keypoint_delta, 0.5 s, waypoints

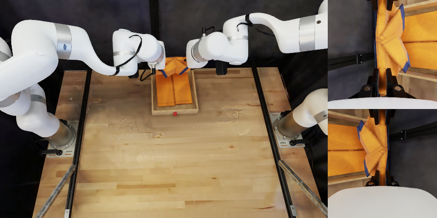R 106 744 606, -20 84 50, -4 -52 85, 12. L -12 746 601, 15 84 52, 4 51 -86, 12. Camera 964, 0 90 43, 100 0 0

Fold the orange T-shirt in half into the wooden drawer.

R502525469498486524499496503 L501526469498485526499494505
